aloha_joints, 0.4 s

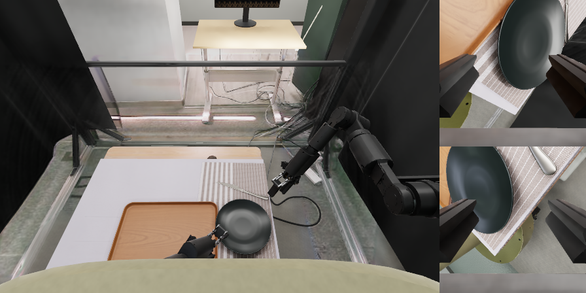R joints -42 83 87 -38 34 105 -33, 520 -211 107, -28 45 -85, 44 -72 -53, 66. L joints -55 -113 159 -116 45 77 -89, 338 8 106, 45 -41 -80, 59 -53 61, 67. Torso joints 69. Base. Camera 120 0 802, 67 0 -74, 0 -100 0
[-0.964, -1.971, 2.768, -2.029, 0.780, 1.349, -1.559, 0.86, -0.729, 1.441, 1.512, -0.662, 0.589, 1.830, -0.570, 0.85, 0.069, 0.000, 0.000, 0.000]

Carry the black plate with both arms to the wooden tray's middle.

[-0.964, -1.969, 2.770, -2.030, 0.779, 1.351, -1.561, 0.86, -0.730, 1.443, 1.513, -0.666, 0.590, 1.834, -0.573, 0.84, 0.064, 0.000, 0.000, 0.000]
